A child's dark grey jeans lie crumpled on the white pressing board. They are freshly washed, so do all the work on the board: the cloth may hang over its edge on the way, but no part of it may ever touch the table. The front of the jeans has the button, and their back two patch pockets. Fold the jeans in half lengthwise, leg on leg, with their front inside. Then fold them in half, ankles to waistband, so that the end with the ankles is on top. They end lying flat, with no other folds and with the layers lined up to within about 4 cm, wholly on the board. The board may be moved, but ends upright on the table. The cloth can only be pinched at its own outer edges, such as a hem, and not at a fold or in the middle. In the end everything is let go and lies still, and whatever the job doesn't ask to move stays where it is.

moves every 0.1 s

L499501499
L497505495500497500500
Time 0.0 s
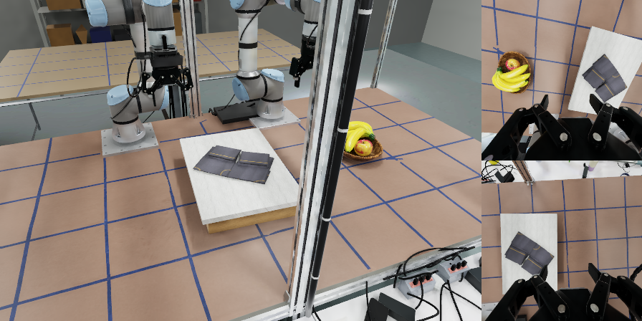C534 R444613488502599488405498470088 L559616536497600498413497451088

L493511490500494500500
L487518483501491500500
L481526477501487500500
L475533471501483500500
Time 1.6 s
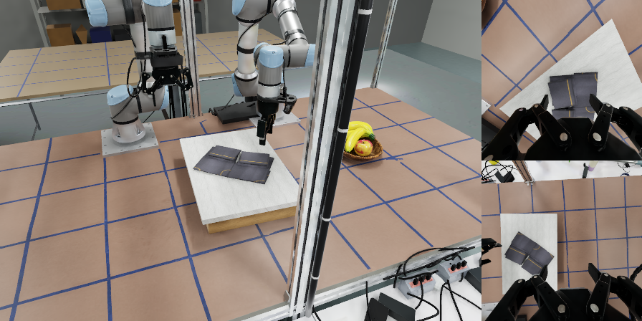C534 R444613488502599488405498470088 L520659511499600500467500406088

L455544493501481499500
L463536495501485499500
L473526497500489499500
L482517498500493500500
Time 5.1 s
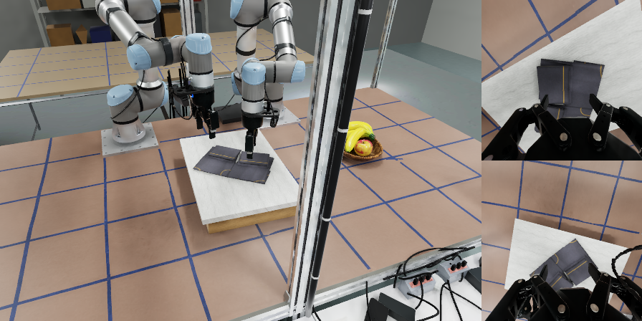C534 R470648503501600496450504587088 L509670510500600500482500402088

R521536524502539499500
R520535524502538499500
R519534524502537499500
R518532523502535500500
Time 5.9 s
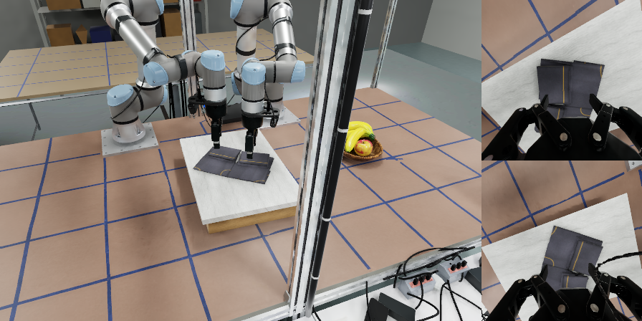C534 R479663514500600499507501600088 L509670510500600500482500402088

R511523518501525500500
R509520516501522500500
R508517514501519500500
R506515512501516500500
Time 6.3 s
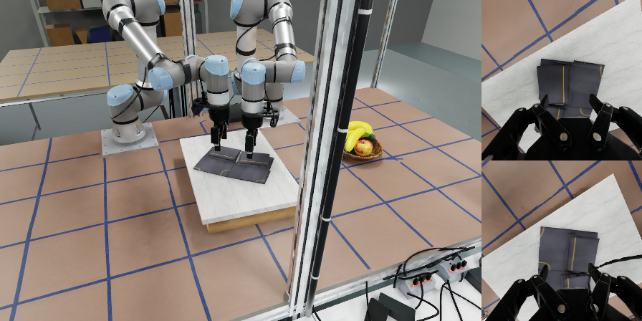C534 R481668518500600499525500597088 L509670510500600500482500402088

R505512510501513500500
R504509507501509500500
R502506505500506500500
R501503503500503500500
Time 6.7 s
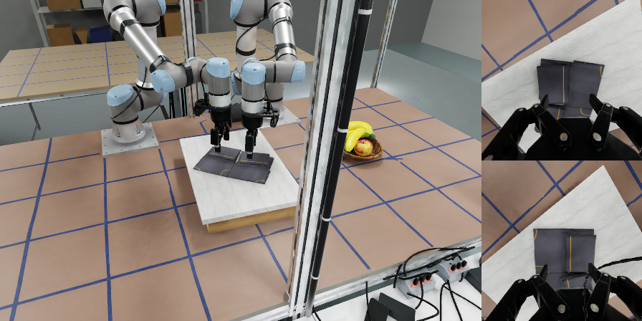C534 R482670519500600500533500594088 L509670510500600500482500402088

R501502502
hold
hold
hold
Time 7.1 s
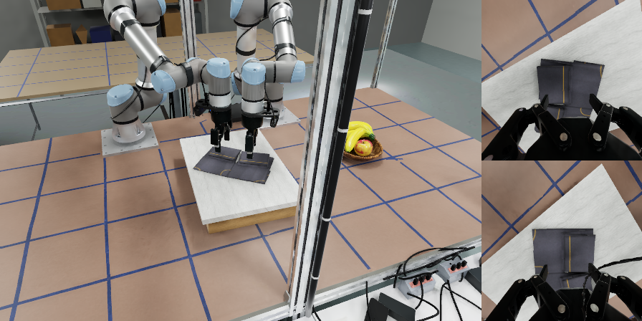C534 R482670520500600500535500594088 L509670510500600500482500402088

hold
hold
R500503500500500500460 L500503500500500500460
R500506500500500500460 L500506500500500500460
R500509500500501501460 L500508500500500500460
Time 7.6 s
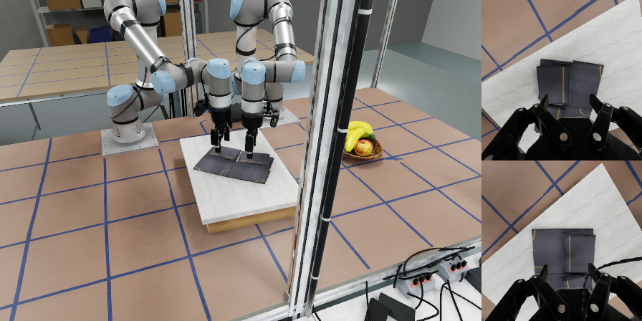C534 R482671520500600500535500594083 L509670510500600500482500402084

R499510500 L500510500
R499510500500501501460 L500512500500499500460
R499509500500500500470 L500512500500499500470
R500509501500500500483 L500511500500499500485
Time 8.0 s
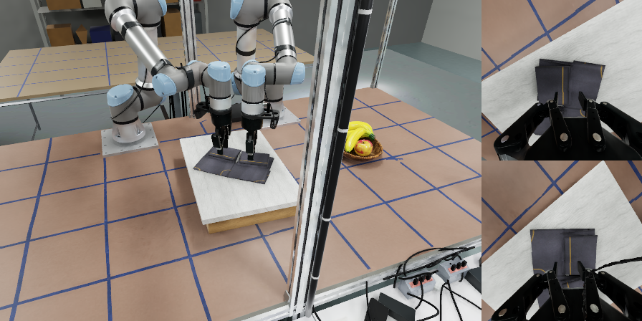C534 R482673520500600500535500594048 L509672509500600500483500402048

R500508501500500500485 L500510500501500500485
R500507500500500500492 L501510500501500500488
R500506500 L501509501
R500505500 L501508501
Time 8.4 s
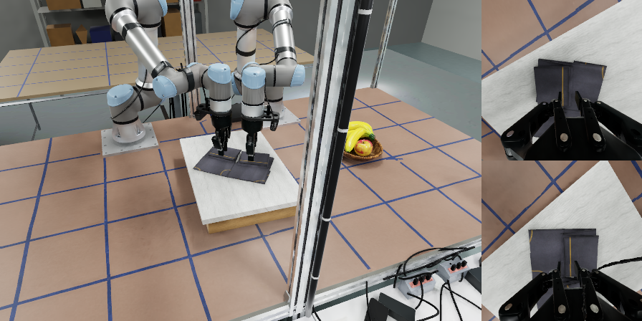C534 R482675520500600500535500594033 L509674509500600500483500401033

R500505500 L500508501
R500504500 L500507501
R500504500 L500507501
R500504500 L500507501
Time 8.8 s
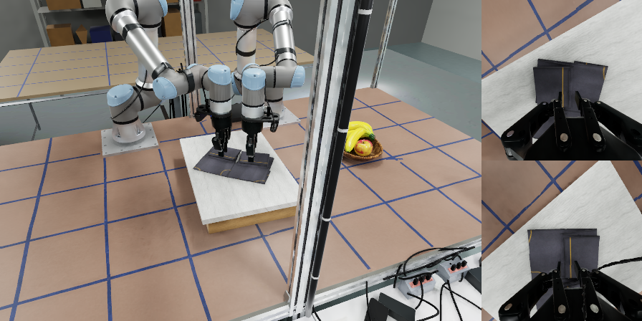C534 R482676520500600500535500594033 L509675509500600500483500401032

R500504500 L500507501
R500504500 L500507501
R500504500 L500507501
R500504500 L500507501
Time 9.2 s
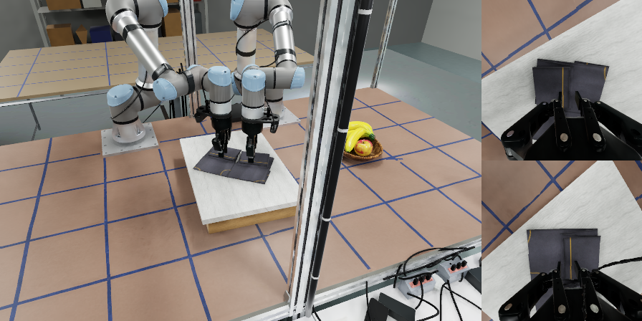C534 R482677520500600500535500594033 L509676509500600500483500401032

R500504500 L500507501
R500504500 L500507501
R500504500 L500507501
R500503500500500500467 L500506501500500500467
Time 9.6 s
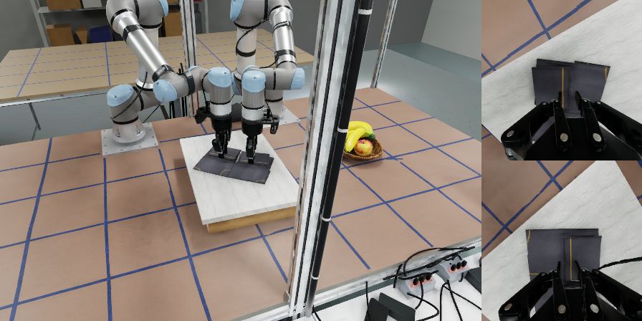C534 R482678520500600500535500594033 L509677509500600500483500401032

R500502500500500500467 L500505501500500500467
R500501500500500500467 L500504501500500500467
L500504501
R500500500500500500477 L500503501501500500476
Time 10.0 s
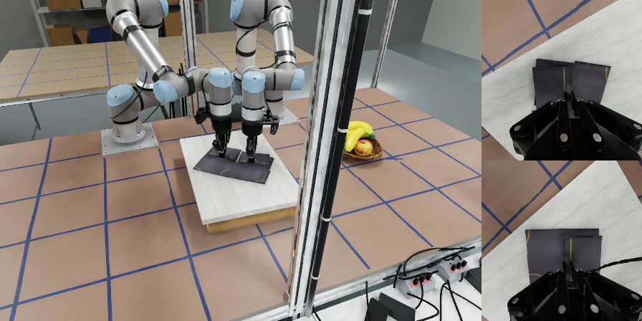C534 R482679520500600500535500594012 L509678509500600500483500401011

R500500500500500500488 L500503501501500500489
R500499500500500500488 L500502501501500500489
R500499500500500500488 L500501500501500500489
hold
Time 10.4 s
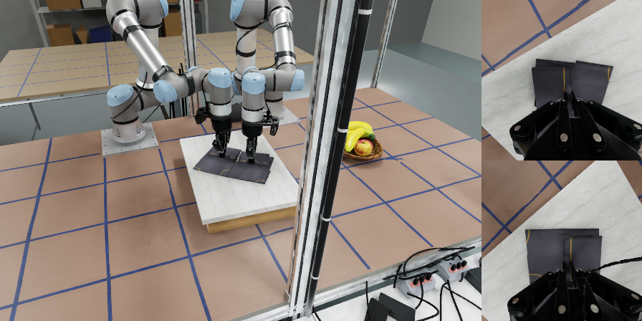C534 R482679520500600500535500594012 L509679510500600501483501401011

hold
hold
hold
hold
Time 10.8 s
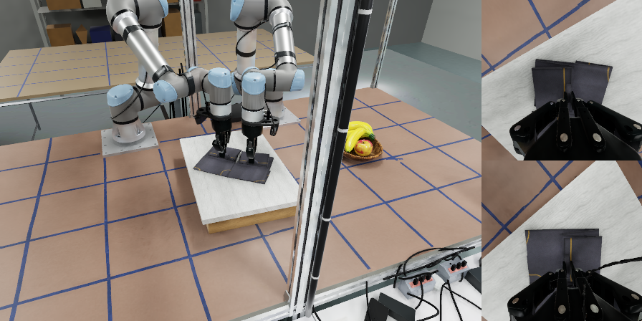C534 R482679520499600500535500594012 L509678509500600501483501401011

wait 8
R499493499 L500492501
R499485498500499500490 L500485500
R498475498501497500490 L500474500500501500490
R496467497501495500490 L501465498499502500490
R494457497501493500490 L501455499499504500490
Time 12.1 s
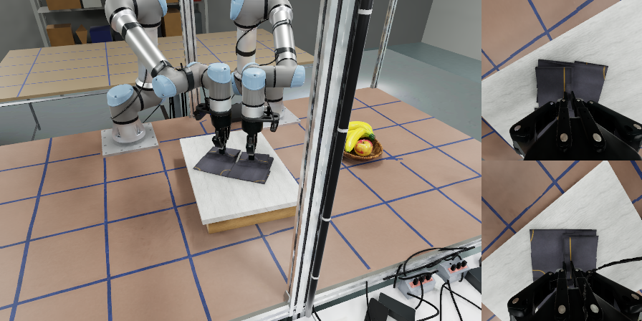C534 R482673520500600500533500594012 L509673509500600501482501402011

R491450497500491500490 L501448500499505500490
R487439500500488500490 L500438504500506500490
R483431503500485500490 L499430507500508500490
R479423506500482500490 L498421512500509500490
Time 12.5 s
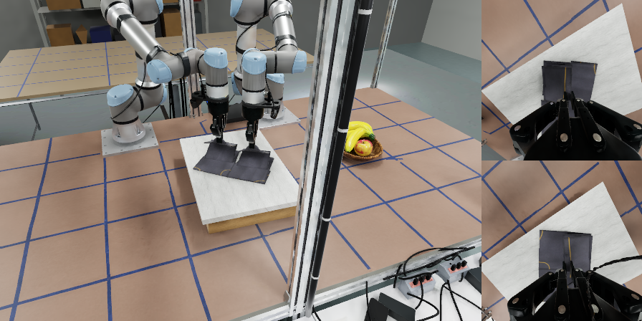C534 R479660520500600500525500597012 L509660510500600500478500403011

R475417509500479500490 L497415516500511500490
R474413512500477500490 L495411521500512500490
R479432511500482500490 L495430517500510500490
R479431512500481500490 L495429519500510500490
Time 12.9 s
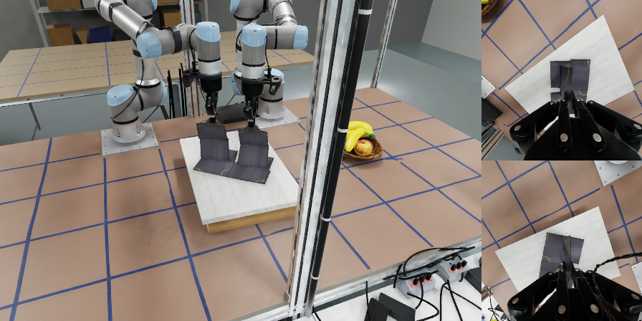C534 R474642522500600500509500600012 L509642513500600501470501405011

R479429514501479500490 L494427521500511500490
R478422516501476500490 L494420525500512500490
R479417519501473500490 L492415529499514500490
R484435515500478500490 L493433524499511500490
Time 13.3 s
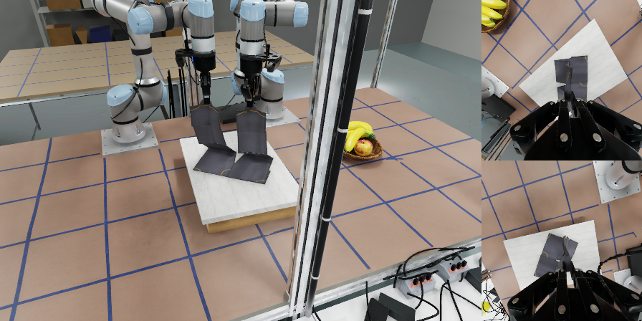C534 R469622526500600500489500599012 L508623519500600501460500408011

R485434517500477499490 L492433526499512501490
R485434519500476498490 L489433528499513502490
R483429522501473496490 L485428532499514503490
R482427523501470495490 L480426534498515505490
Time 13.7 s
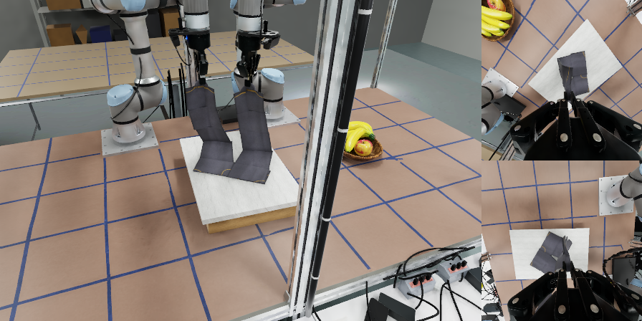C534 R465606530501600500469500595012 L505607526499600500451499413011

R481427524501469493490 L477426536498516506490
R481430522501468492490 L475429534497516507490
R482432520501468492490 L474432532496517508490
R483437515500468491490 L474437527496517508490
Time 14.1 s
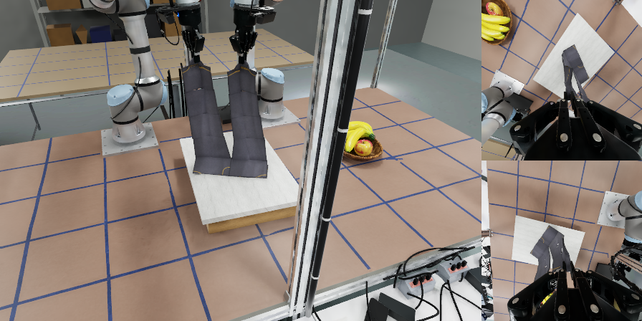C534 R461589535507600502445502584012 L500590534493600498440495420011

R485441511500468491490 L474442522496517508490
R486447505499468490490 L473448515495517509490
R487452499499468489490 L473453510495516509490
R487458495498468488490 L470458505494516510490
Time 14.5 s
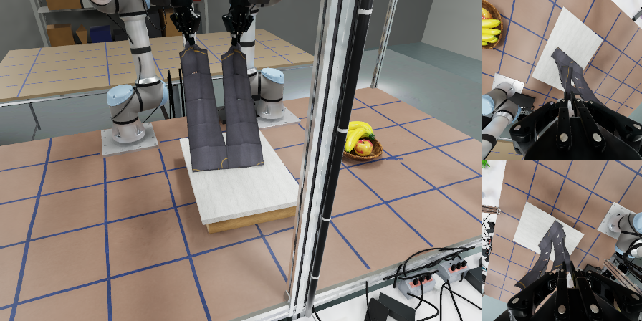C534 R458577537513599504428507569012 L495578538487599496431488428011

R486462492498469488490 L468463501494516510490
R484465490497469487490 L464467498494516510490
R482468489496470486490 L461470496493516510490
R483473490496474487490 L464475495494514509490
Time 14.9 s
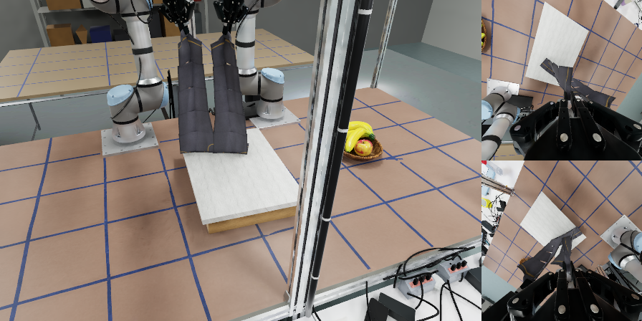C534 R454567535523597507412518545012 L486568538477597493423478440011

R484478491497478489490 L467480495494512508490
R486482492497481490490 L471483495495510508490
R488484493497483491490 L474486496496508507490
R491489494498488493490 L480489496497506505490
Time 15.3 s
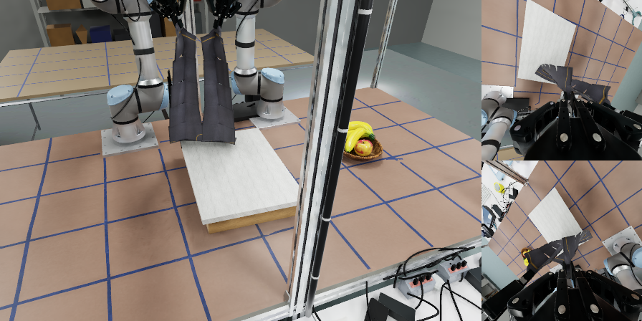C534 R450562533530595509408527529012 L479564537470595491420470448010

R491489495498489494490 L480490497497506505490
R491490495498489494490 L480490496496506505490
R490489495498488493490 L479490496496506505490
R489488494497488493490 L478489496496506505490
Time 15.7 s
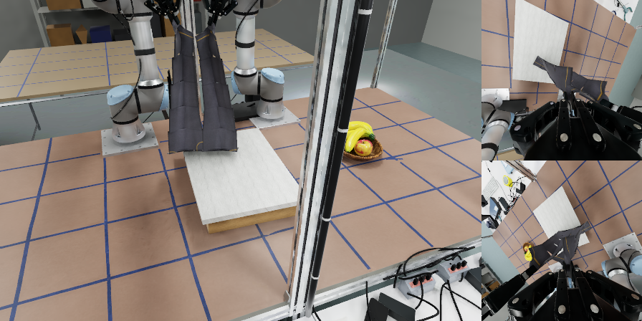C534 R448560532534593510407532520012 L475562536466593490419465453010

R491490495498489494490 L480491496496506505490
R491489495497490493490 L480490496496506505490
R491489495497490493490 L480490496496506505490
R490488495497490493490 L479489495496506505490
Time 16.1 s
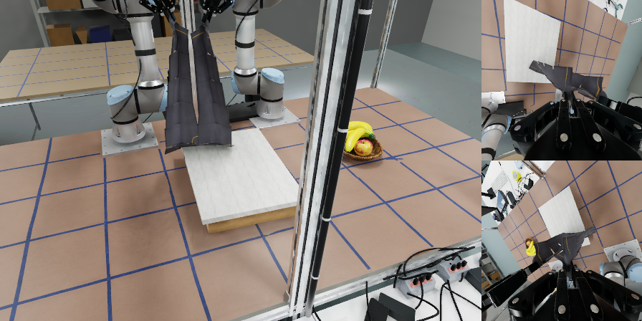C534 R446557531538592511408537510012 L470559535462592489418461458010

R490488495497489493490 L478489495496506505490
R489487495497489493490 L477488495496506505490
R489488494497489492490 L477488495496505505490
R490488494497490492490 L477488495496505505490
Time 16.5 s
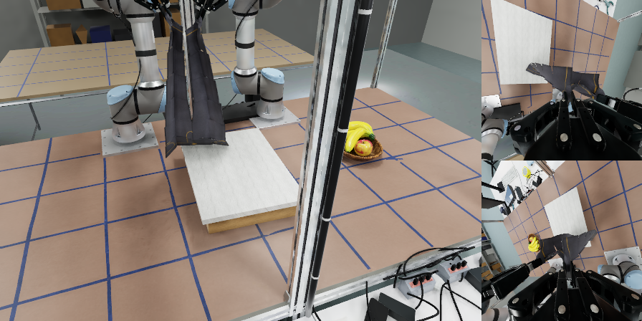C534 R443554530543590512410543501012 L465557534457590488418456463010

R490489494497490493490 L477489495496505505490
R492491495498492494490 L481491496497504505490
R492491495498493495490 L482492496497504504490
R493492495498493495490 L483492496497504504490
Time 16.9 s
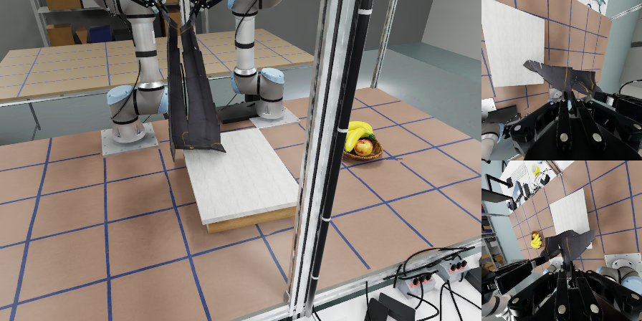C534 R441551529546588513412547493012 L460554533454588487419452467010

R493492496498494495490 L484492496497504504490
R494493496498494495490 L485493496497503503490
R494494496498495495490 L486493497497503503490
R494494496499495496490 L487494497497503503490
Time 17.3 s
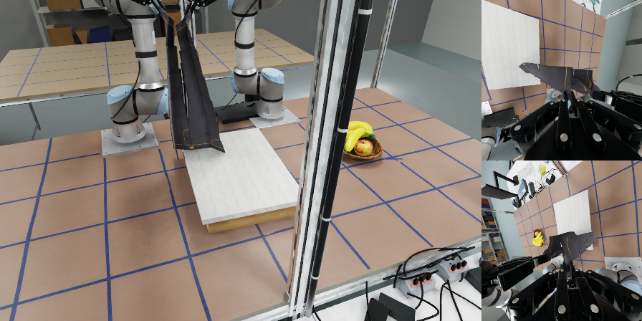C534 R440549528549586514414550488012 L457553532451586486419449470010

R495495497499496496490 L489495498498503503490
R496496497499496497490 L490495498498502502490
R496496497499497497490 L490496498499502502490
R497497497499497497490 L491496498
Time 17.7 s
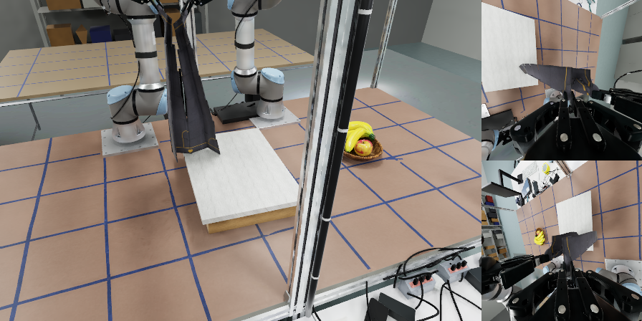C534 R438548528551585515416553485012 L455551532449585485420447472010

R497497497499497497490 L491496498499502502490
R497497497499497498490 L492497498
R497497497499498498490 L492497498
R497498497500498498490 L493497498498501502490
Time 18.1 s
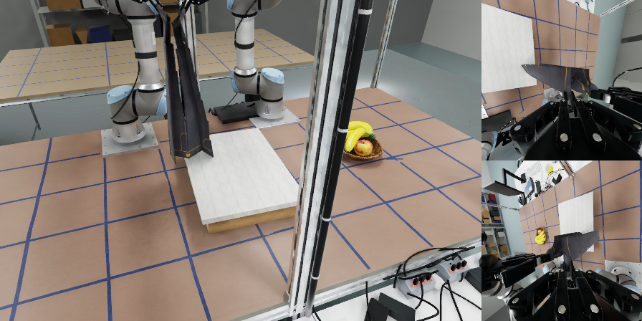C534 R438547527552584515418554482012 L453550531448584485420446474010

R497498498 L494497498
R498498498500498498490 L494498499
R498498498 L495498500499501501490
R498499498 L495498500
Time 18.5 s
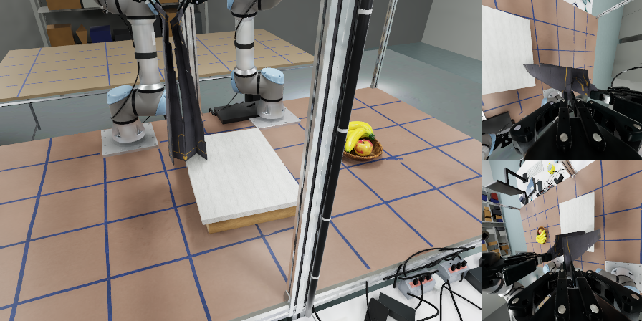C534 R437546527553583515419555481012 L452550531447583484421445475010

R498499498 L495498500
R498499498500499499490 L495498500499501501490
R498499498500499499490 L495498499
R498499498499498498490 L495498499
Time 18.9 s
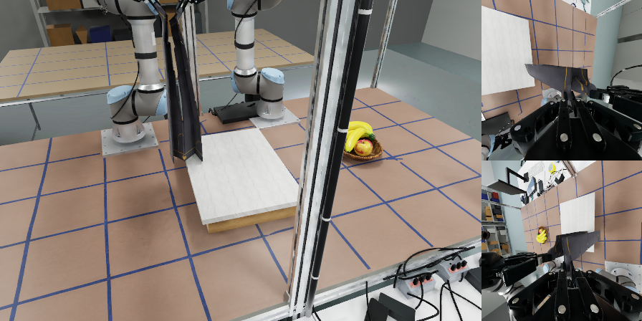C534 R437546527553583516419556480012 L451549531446583484421444476010

R498499498 L495498499499501501490
R498499497 L495499499
R499498498 L495498499499502501490
R499499498500499499490 L496498499
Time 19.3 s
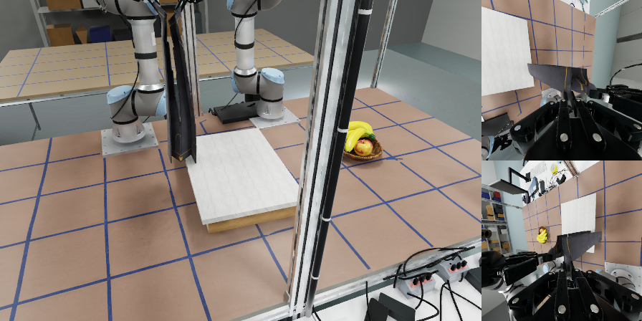C534 R436546527554583515420556478012 L450549530446583484421444477010

R499499498 L496499499
R499500498 L497499500
L498500500
hold
